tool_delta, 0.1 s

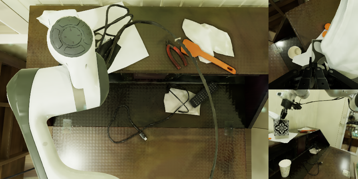R -201 669 173, -28 95 16, 49 0 87, 4. Camera 1091, -1 100 9, 100 1 0

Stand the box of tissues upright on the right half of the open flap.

R495496496500499501496
